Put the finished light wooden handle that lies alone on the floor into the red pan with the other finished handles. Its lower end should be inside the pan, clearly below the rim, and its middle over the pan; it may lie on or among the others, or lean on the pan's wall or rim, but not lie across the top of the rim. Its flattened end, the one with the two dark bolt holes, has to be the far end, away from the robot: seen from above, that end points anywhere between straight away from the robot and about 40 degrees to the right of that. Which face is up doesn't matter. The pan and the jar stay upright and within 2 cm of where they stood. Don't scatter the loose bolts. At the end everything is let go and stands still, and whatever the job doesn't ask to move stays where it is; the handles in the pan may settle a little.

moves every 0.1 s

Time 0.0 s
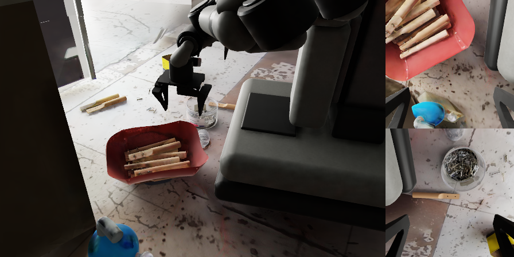C536 R515622516500600501403500526089e580534556 L492621432501600502596500472089e527535363

R503504505500497500500
R504506511500493501500
R511513521500484502492
R516519531500478502492
R519524535500472501491e525480495
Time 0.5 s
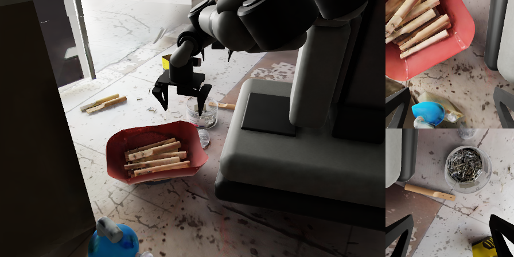C536 R520629522499600498400499498080e587530556 L492621432501600502596500472089e527535363

R518525535500467502500e517485495
R513522532500465503493
R507519530500465504500
R512525525499465502493
R514529521498464501500
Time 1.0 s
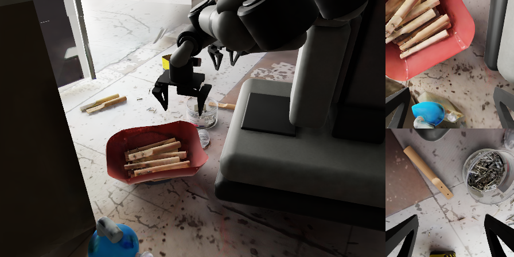C536 R529642535498600495421496439069e590530555 L492621432501600502596500472089e527535363

R512532517497464500493
R509534513496463500500
R509542510497466500493
R509547508497469499500
R507544501497482499500
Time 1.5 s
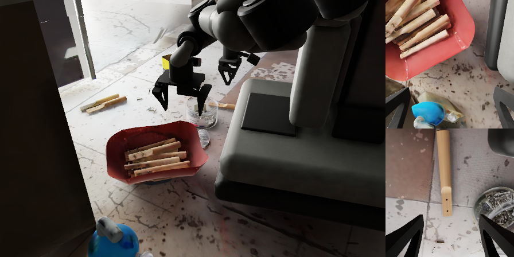C536 R535661542503600491468492406059e581542557 L492621432501600502596500472089e527535363

R503538498498494500500
R500525498
R497516500
R495506501
R493501502
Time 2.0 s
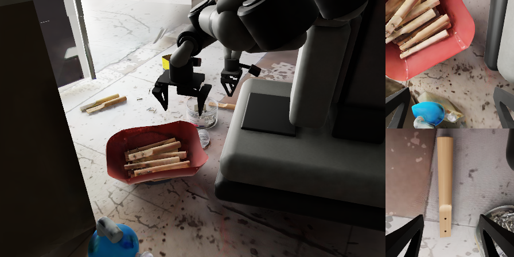C536 R537671541504599490471491405059e578550556 L492621432501600502596500472089e527535363

R495499502
R495499502
R496499502
R496499502
R496499502
R497499502
R498499501
